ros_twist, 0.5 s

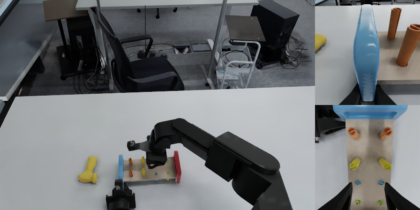R 501 -35 113, -2 26 -97, 100 4 -1, 46. L 457 79 19, 94 3 -34, 4 -100 0, 15. Camera 38 -31 910, 69 -4 -73, -5 -100 1

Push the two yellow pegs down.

right_twist: {linear: {x: 0.002, y: 0.024, z: -0.001}, angular: {x: 0.07, y: 0.01, z: 0.00}}
right_gripper: {position: 0.047}
left_twist: {linear: {x: 0.000, y: 0.000, z: 0.000}, angular: {x: 0.00, y: 0.00, z: 0.00}}
left_gripper: {position: 0.000}
